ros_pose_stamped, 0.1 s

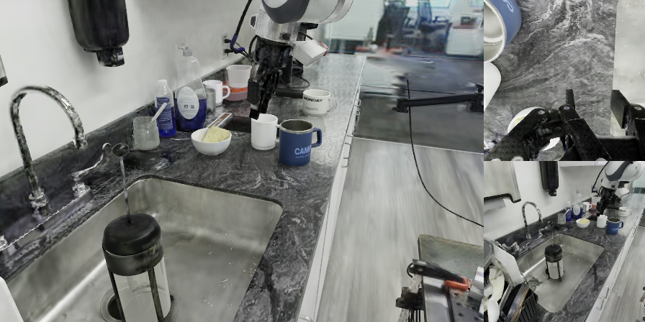R 588 -222 336, 19 -1 -98, 9 100 1, 42. Camera 339 523 601, 33 -83 -45, -93 -37 0
pose: {position: {x: 0.5883, y: -0.2216, z: 0.3360}, orientation: {x: 0.046, y: 0.994, z: 0.002, w: 0.097}}
gripper: {position: 0.0422}

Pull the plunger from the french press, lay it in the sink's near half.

pose: {position: {x: 0.5865, y: -0.1750, z: 0.3563}, orientation: {x: -0.021, y: 0.994, z: 0.004, w: 0.105}}
gripper: {position: 0.0517}
